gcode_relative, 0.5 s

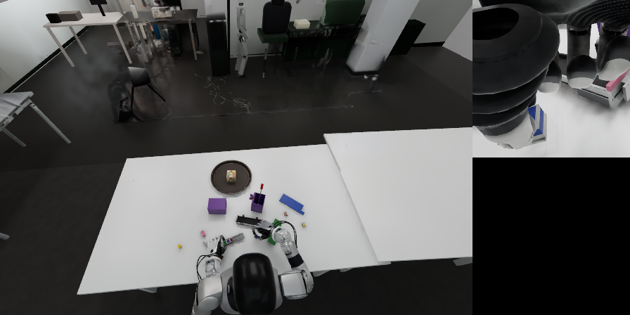R 239 -63 45, -28 40 -87, -85 -53 3, 15, tips -5 -87 128, -7 -115 129, 4 -79 86, 19 -84 84, 33 -87 74. L 224 103 20, 30 -52 -80, 94 31 15, 18, tips -10 81 133, -13 112 133, -1 79 85, 14 83 83, 28 83 77. Camera -73 42 1062, 64 -2 -77, -6 -100 -2

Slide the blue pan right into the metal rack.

T1 G91 G1 X-1.0 Y1.9 Z-12.9 A0.0 B0.0 C0.0 S0.0
T2 G91 G1 X0.2 Y-0.3 Z0.0 A-0.3 B-0.3 C-0.3 S0.0
